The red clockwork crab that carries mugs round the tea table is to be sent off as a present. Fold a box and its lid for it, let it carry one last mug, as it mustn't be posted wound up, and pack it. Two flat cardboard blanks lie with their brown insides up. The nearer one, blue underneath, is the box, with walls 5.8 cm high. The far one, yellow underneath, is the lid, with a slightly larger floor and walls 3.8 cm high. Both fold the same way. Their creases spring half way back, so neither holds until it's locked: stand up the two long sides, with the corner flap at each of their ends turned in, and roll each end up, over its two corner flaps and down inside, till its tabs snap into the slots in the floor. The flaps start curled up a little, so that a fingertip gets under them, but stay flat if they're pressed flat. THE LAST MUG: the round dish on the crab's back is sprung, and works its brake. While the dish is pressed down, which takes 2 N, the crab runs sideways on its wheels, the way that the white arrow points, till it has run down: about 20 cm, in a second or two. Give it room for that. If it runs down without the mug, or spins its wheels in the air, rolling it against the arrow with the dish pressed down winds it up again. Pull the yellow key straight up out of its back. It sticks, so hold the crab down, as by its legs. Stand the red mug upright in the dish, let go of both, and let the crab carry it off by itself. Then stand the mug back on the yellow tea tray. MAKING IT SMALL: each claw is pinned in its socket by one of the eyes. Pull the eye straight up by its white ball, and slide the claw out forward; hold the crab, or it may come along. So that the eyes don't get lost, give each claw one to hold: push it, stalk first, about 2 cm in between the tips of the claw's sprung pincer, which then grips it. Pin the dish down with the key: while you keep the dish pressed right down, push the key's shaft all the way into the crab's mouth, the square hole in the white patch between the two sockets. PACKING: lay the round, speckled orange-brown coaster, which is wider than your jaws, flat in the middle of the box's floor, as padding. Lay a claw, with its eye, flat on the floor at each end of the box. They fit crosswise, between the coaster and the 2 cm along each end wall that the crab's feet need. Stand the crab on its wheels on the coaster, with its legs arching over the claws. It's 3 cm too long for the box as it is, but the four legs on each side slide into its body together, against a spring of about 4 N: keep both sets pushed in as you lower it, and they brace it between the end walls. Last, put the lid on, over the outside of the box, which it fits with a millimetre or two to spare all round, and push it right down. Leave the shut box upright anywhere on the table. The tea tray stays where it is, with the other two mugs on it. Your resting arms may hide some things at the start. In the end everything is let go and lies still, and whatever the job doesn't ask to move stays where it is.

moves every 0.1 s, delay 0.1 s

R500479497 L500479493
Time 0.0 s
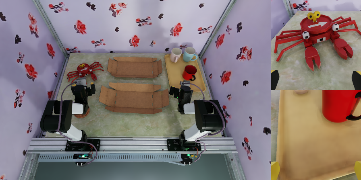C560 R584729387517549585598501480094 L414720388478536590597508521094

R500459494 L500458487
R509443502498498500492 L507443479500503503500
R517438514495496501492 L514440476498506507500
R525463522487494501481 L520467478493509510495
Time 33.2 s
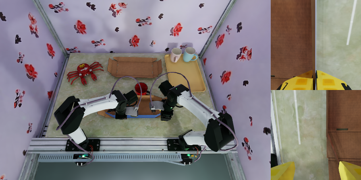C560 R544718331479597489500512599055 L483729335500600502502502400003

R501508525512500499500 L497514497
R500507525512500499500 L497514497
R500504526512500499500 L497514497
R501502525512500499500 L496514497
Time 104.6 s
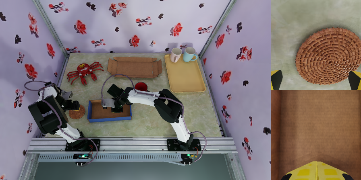C560 R467734345454589495490501599000 L398733344516599501598484509085

R492486507501501505500
R492486507501501505500
R492486507501501505500
R492486507501501505500
R492486507501501505500
R492486507501501505500
R493487507501501505500
R494490506501501504500
R496493503501501503500
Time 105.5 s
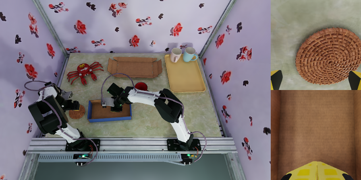C560 R466732346452587495490500600000 L398733344516599501598484509085

R497494502
R497494502
R497494501
R498494501
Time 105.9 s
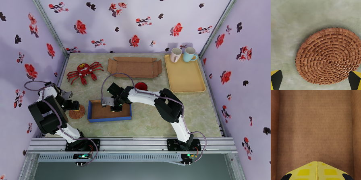C560 R465732347451587495491500600000 L398733344516599501598484509085

R498494501
R498494501
R498494501
R498494501
R498494501
R499495501
R499495500
R499495500
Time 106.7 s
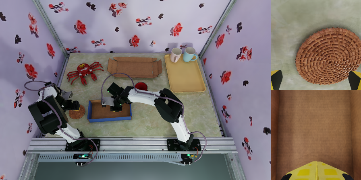C560 R465732347450587496491500600000 L398733344516599501598484509085

R499495500
R499495500
R499495500
R499496500
R499496500
R499496500
R500496500
R500505498 L501507499
R500515497 L502513498
R501522496 L506516499500500499493
R503527495 L509514502500500498493
R503529495 L513509505501499496484
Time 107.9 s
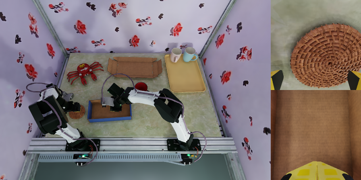C560 R464733347448585497492498600000 L400736343517599500598483509081

R502531496 L517507506501499494488
R504530495498500497500 L521505505501498492482
R505527494498500496500 L524504505501498491488
R506523494497500496500 L521498504501498492489
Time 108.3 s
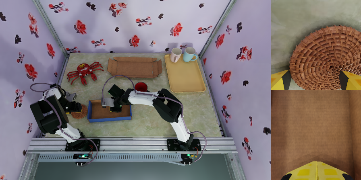C560 R463736348446584498492497600000 L405737344520598500598480508059

R506520494498499496500 L517492504501498493494
R506521494498499495500 L512485503501498495500
R506521493498499495500 L509479502501498496500
R507521493497499495500 L509475501500498496500
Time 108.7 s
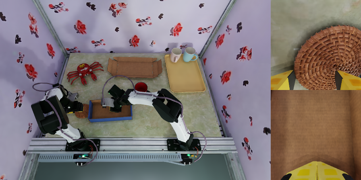C560 R463736348446584498492497600000 L408736344523597501597477508051

R507521494498499495500 L509472503500499496500
R507521494498499495500 L510471504500499497500
R506521493498499495500 L511472503500499497500
R507521494498499495500 L509478502499499497500
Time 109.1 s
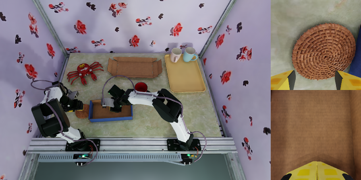C560 R463736348446584498492497600000 L410730345524597502597476508051

R507521494498499495500 L509481501499498497500
R507521494498499495500 L509483502499498497500
R507521494498499495500 L509482502500499497500
R507521494498499495500 L507482504501499497500
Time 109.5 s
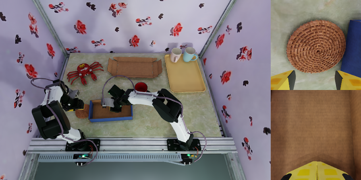C560 R463736348446584498492497600000 L412726344524597500597476508051

R507519495498499496500 L506483504501498492495
R505513496499500497500 L506483504501498487495
R503507497 L504485503502499480489
R504507497 L501488503502499475491
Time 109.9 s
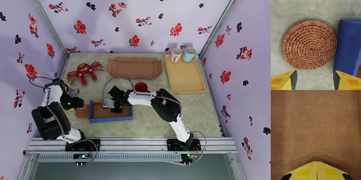C560 R464739347448585497492499600000 L414723345529596502595471508044

R504507497 L501492501501500471488
R504507497 L504493501502502469492
R505507497 L506491502503503476482
R505507497 L506490503503502484482
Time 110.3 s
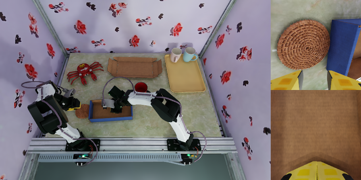C560 R464739347448585497492499600000 L412723345549587503586451511028

R505507497 L506490503502502490484
R505507497 L504491503501501492488
R505507497 L502493502500500493491
R505507497 L502494502500499494500
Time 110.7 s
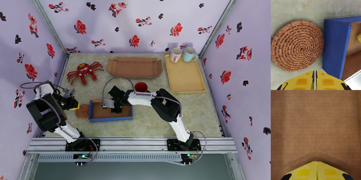C560 R464739347447585497492498600000 L414722345555584504583445507001

R505507497499500497500 L502494502499499494500
R505507497499500497500 L501495502499499494500
R505507497499500497500 L501495502499499494500
R505507497499500497500 L501495502499499494500
R505507497499500497500 L501495502499499494500
R505507497499500497500 L501495502499499494500
R505507497499500497500 L501495501499499495500
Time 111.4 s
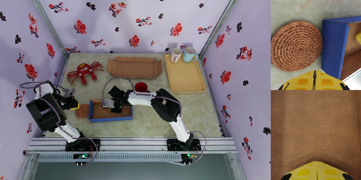C560 R464739347447585497492498600000 L414721345556583504582444507000

R505506497499500497500 L501496499500499497500
R505507497499500497500 L502498499
R505506497499500497500
R505506497499500497500
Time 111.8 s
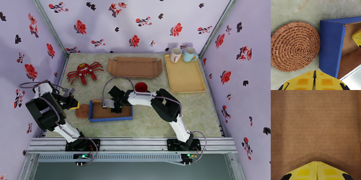C560 R464739347447585497492498600000 L414721345559581504581441507000

R505506497499500497500
R505507497499500497500
R505506497499500497500
R505506497499500497500
R505506497499500497500
R505509497499500497500 L493508498499500507519
R505511497499500497500 L485517498498500515519
R505511497499500497500 L478526497497500523532
R505511497499500497500 L472532497497500529519
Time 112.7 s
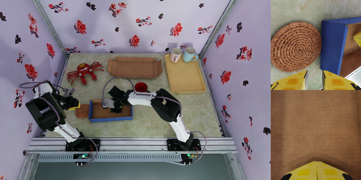C560 R464739347447585497492498600000 L412723345555584503583445509027

R506511497499500497500 L471534500498501530523
R506511497499500497500 L472534503499501529513
R506511497499500496500 L478531505500500523507
R506511497499500496500 L483527506502500518500
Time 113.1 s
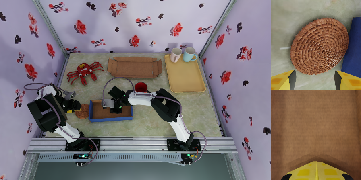C560 R463739347446584497492498600000 L408731343539592499592461509049

R507511497499500496500 L490520507503500513500
R507511497499500496500 L497516508503500511500
R507511497499500496500 L504511508502500509500
R507511497499500496500 L508508507502500508500
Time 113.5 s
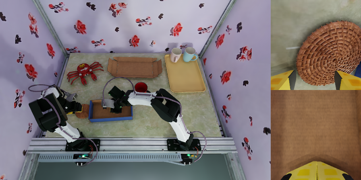C560 R463739347446584497492498600000 L408736343533594499594467509049

R507511497499500496500 L509502507502499507500
R507511497499500496500 L512498505502499505500
R507511497499500496500 L514492504502499503500
R507512497499500496500 L515487502
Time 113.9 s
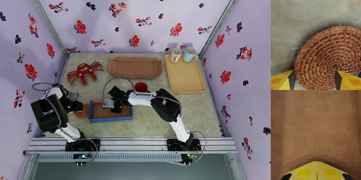C560 R463739347446584497492498600000 L409736345526597500596474508050

R506511497499500496500 L516484501
R507511497499500496500 L517481500500500497500
R507511497499500496500 L519479499499500496500
R507511497499500496500 L521476500499500496500
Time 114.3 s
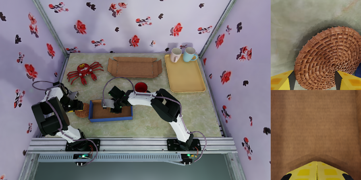C560 R463739347446584497492498600000 L409733346522597502597478509050

R507511497499500496500 L522476499499500495500
R507511497499500496500 L523477498499500495500
R507511497499500496500 L521484496499500495500
R507511497499500496500 L520485497499500495500
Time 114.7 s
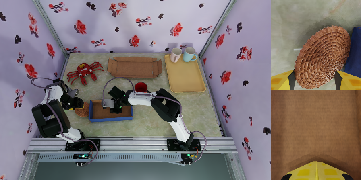C560 R463739347446584497492498600000 L411727346522598503597478509050

R507511497499500496500 L520486497499500495500
R507511497499500496500 L520485499499500495500
R507511497499500496500 L517487500500500496500
R507511497499500495500 L512487502501500492495
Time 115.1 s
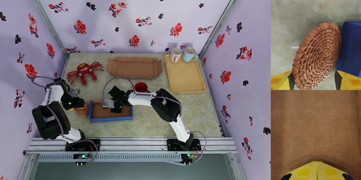C560 R463739347446584497492498600000 L414725345525597500596475509050

R507511497499500495500 L507487504503499489495
R507511497499500495500 L502488507505499483490
R507511497499500496500 L498491506505500479492
R507511497499500496500 L497495505504501476488
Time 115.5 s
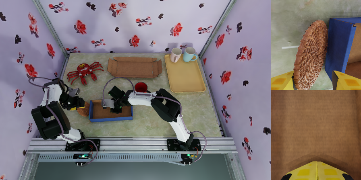C560 R463739347446584497492498600000 L417721344538593501592462511041

R507511497499500495500 L500495505504503475492
R507511497499500495500 L502495505505504482482
R507511497499500495500 L504495504505504490482
R507511497499500496500 L504495503504503496484
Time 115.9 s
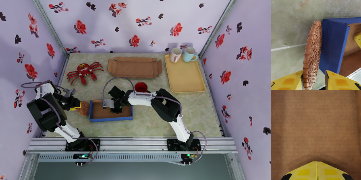C560 R463739347446584497492498600000 L415721345557582503582443511020

R507511497499500496500 L502496503502502498488
R507511497499500495500 L501497503501501499491
R507511497499500495500 L500498503501501500494
R507511497499500496500 L500498503501501500495
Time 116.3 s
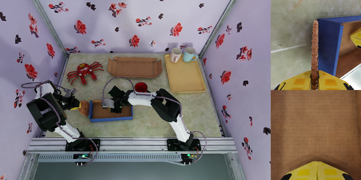C560 R463739347446584497492498600000 L416721345559581503580441508006

R507511497499500496500 L500499503501501500495
R507511497499500496500 L500499503
R507511497499500495500 L500498503
R507511497499500495500 L500499503
R507511497499500496500 L500499503
R507511497499500495500 L499499503
R507511497499500495500 L499499503
R507511497499500495500 L500499503
R507511497499500496500 L500499503
R507511497499500495500 L499499503
R507511497499500495500 L500499503
R507511497499500496500 L499499503
R507511497499500496500 L499499503
R507511497499500495500 L500499503
R507496497499500495500 L500499503
R508481497499500496500 L499499503
R507469497499500496500 L499499503
R508455497499501496500 L499499503
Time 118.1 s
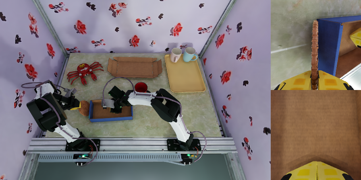C560 R464739347448585496492499600000 L416721345559581504580441508006

R506440498 L499499503
R502429501 L499499503
R502427505502508502507 L500499502
R507432506501515501507
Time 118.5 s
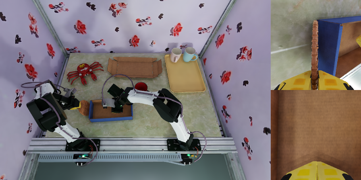C560 R467731346453588493493504600000 L416720346559581504580441507006

R513447505498521498507
R516458505497524497505
R515462506498526497506
R515462507498526497500
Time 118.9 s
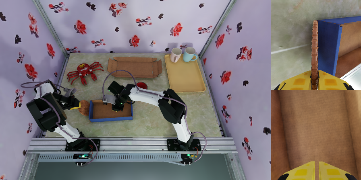C560 R471727346459591497513509599007 L416720346559581504580441507006

R515462507499527498500
R515463506499527498500
R515463507499527498505 L492487500
R516463506499526498505 L485474499
